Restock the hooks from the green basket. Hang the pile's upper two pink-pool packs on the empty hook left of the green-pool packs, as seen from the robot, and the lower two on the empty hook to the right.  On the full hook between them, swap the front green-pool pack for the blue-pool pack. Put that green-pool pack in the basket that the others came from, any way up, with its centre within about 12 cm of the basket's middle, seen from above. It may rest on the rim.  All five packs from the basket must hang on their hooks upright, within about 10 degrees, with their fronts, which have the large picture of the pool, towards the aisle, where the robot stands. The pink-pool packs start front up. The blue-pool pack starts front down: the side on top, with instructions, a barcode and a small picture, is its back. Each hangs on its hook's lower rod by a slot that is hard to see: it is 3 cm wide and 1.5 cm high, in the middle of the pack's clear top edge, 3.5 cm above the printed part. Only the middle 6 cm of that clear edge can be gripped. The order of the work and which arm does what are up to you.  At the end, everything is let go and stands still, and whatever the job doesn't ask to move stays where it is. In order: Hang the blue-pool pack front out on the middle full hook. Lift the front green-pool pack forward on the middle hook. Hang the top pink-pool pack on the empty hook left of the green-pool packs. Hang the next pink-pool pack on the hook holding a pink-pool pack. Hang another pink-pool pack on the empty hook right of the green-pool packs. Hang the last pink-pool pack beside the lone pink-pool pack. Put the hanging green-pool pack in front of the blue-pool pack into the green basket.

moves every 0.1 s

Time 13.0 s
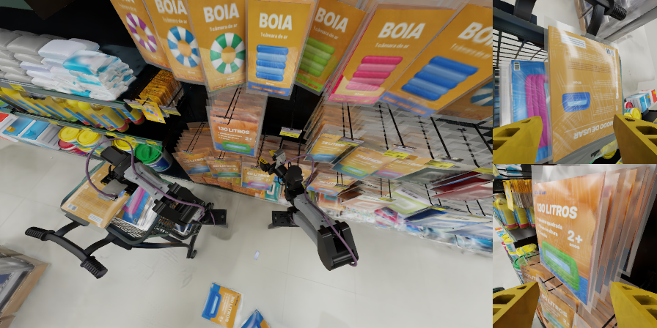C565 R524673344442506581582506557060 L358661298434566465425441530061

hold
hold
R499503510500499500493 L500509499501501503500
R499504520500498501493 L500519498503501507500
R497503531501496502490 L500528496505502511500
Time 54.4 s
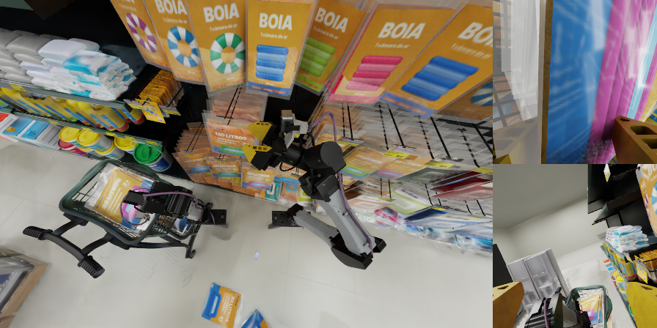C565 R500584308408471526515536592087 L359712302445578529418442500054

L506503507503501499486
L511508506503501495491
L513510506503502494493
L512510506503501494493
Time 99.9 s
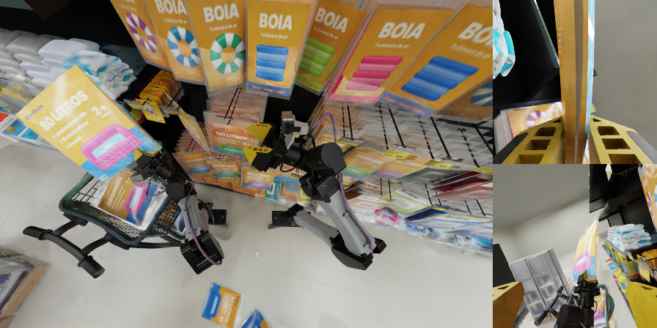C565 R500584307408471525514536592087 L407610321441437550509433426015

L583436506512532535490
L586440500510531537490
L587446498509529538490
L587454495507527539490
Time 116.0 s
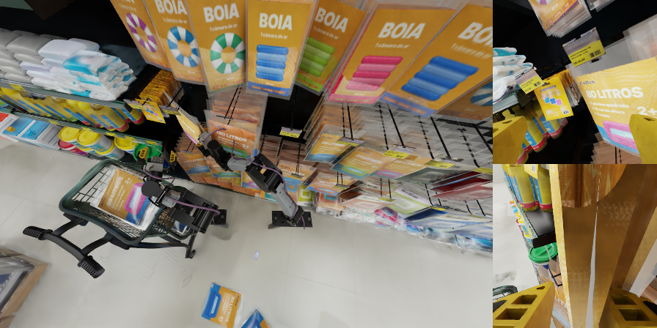C565 R436689375432523569572501570033 L408645340499474597592538511089

R525516475491500491500 L506519555494513475489
R532516468490500490500 L508520559493512474494
R533502460489498492500 L510521562491511475491
R532492455489496494500 L510522564490509475494
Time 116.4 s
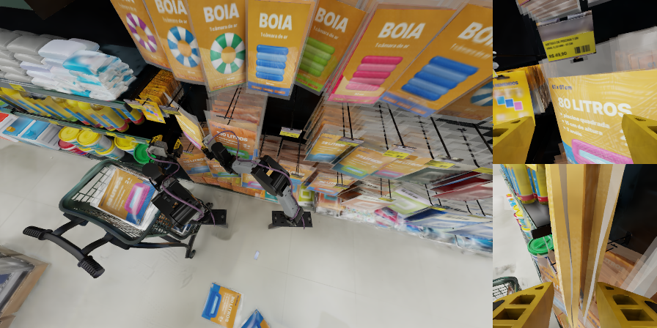C565 R443689370434528570572500569035 L413649359512479597598515491076

R530473446489493499508 L509518561492506480495
R528459439489489503508 L508515557495503485500
R529451437488486507510 L506511549499500490500
R530450438488484508506 L505508543502498493500
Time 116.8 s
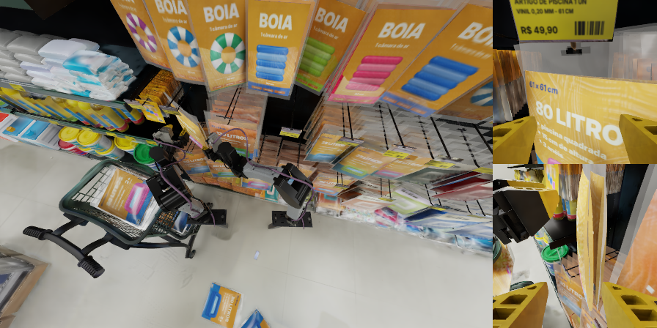C565 R453664355427521566568507573046 L418654379516483597598497483072

R532456441487483508509 L503504535504498496500
R533463444486482507506 L502500530505498499500
R535467448486482506508 L502498527505498500500
R536469451487481506505 L504499526505498500500
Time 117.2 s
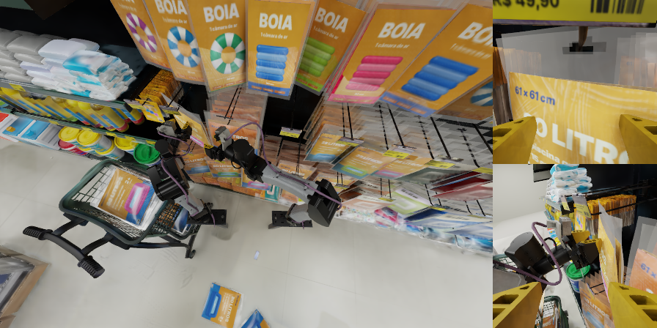C565 R463637342417505556555518581057 L420654389515479597599495484072

R539471453487482506508 L506501526504499500500
R538472453487481506506 L506502526504499500500
R538474453488481506509 L504503524503499500500
R538472454488481506506 L503504522503499500500
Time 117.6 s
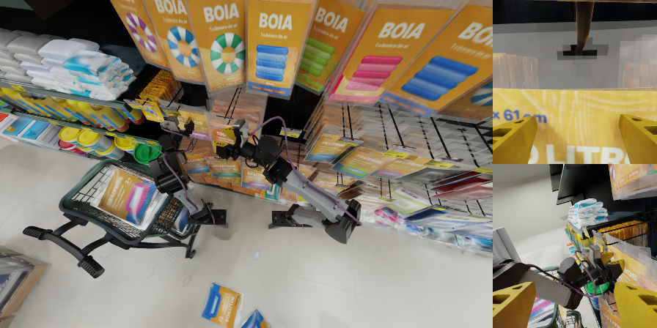C565 R477615330412490546542526587068 L421653397515476596599495484071

R537470454489481506508 L503504516
R537465454490482506506 L502505509
R535467455491483506509 L501505501
R533471458491483505506 L500506496
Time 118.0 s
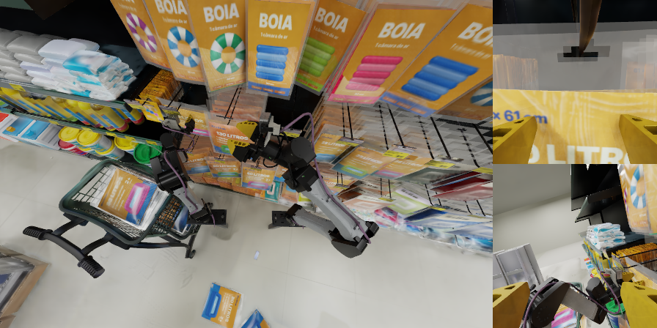C565 R492594318410474536528528592078 L422653399514474596599495484071

R526481464490485502508 L499506492
R520488469489486500505 L499507489499500500500
R507505480488488497500 L501506490
R498519490487490494500 L502506493
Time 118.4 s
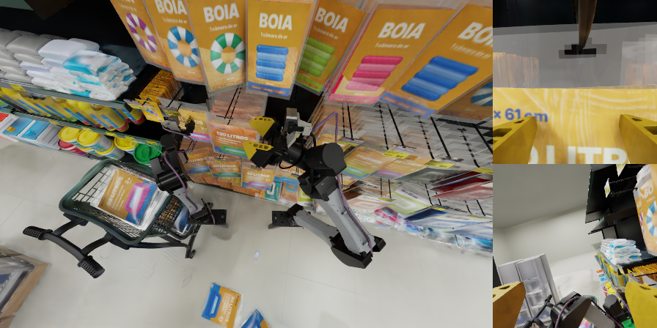C565 R501580309411464528519527594084 L421654397513474596599495485071

R491528499486492492500 L502503494
R490529502487493491500 L502503495
R490529503488494491500 L502503495
R491528503488495492500 L502503495
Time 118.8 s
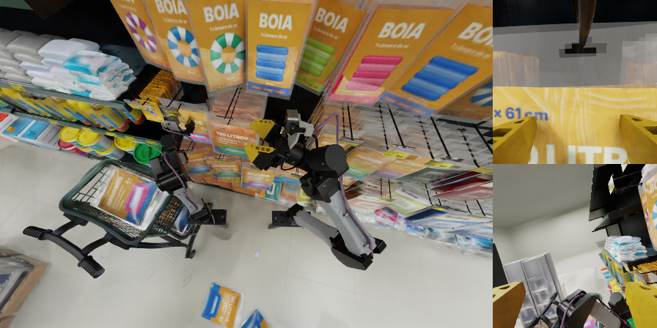C565 R501581307409466526516529594084 L421654397513475596599494485071

R492525504490496493500 L503502496
R493522504492497494500 L503500497
R495518505494498495500 L502499498
R497512503496500497500 L501499499
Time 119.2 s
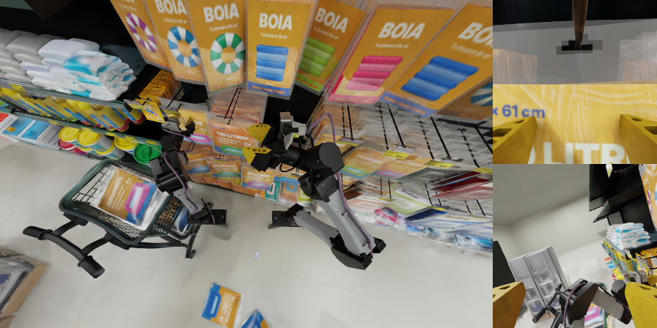C565 R500586307407473525514536592084 L422655396514475596599494484071

R499505502
hold
R500499502
R500498502
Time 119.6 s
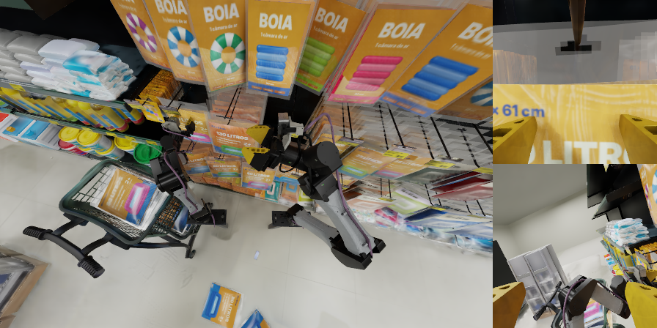C565 R499588308407475525515537592084 L422655396515475596598495483071

R501498501
R501498501
R501498500
hold
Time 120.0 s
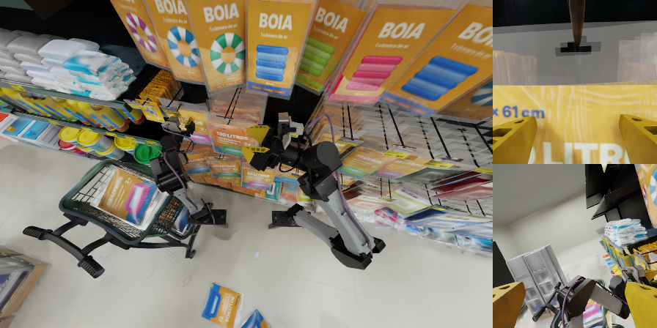C565 R500588309407475527516538591084 L422655396515475596598495484071

hold
hold
hold
hold
hold
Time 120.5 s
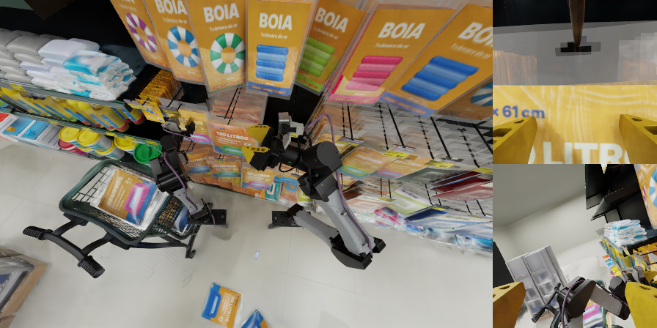C565 R500588309407474527516537591084 L422655396515475596598495484071

hold
hold
R502496498500499501500 L496500486497500501500
R505492495 L493500472495500501500
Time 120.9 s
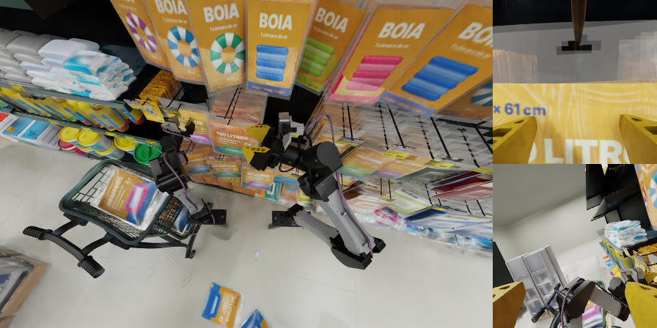C565 R500587308407474527516537592084 L421655394514476596599494484071

R505492495 L489499453492500502500
R504493496 L490498444491501503500
R503494496 L486503443488500501500
R503494496 L481510446486500499500
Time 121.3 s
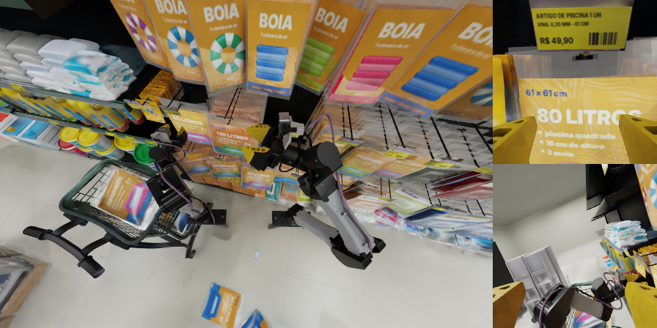C565 R500587308407474527516537592084 L414651375510482598599498490071

R503494495 L460522457482493492500
R503494496 L442531466479487485500
R503495496 L430538470477482480504
R502497497 L425537471478480478500
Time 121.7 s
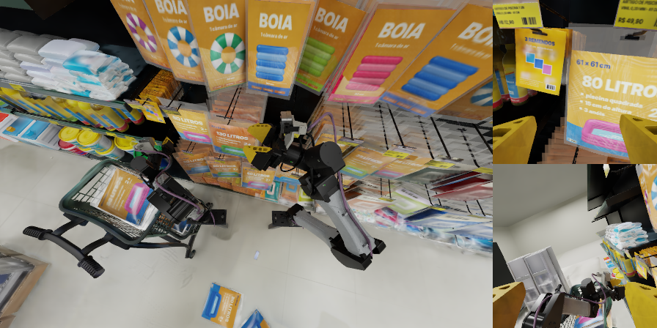C565 R500586308407473526515536592084 L397656363493496600599489506072

L424530468480478479505
L424530465481477478500
L424535462481476477505
L424539458481475476500
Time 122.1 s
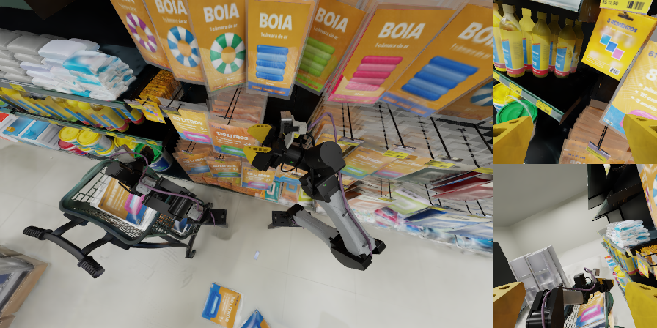C565 R500586307407474525514537592084 L367662349465517592589474538079

L427540454481475476500
L429539451480475476500
L432539448480475477505
L435540446480476477505
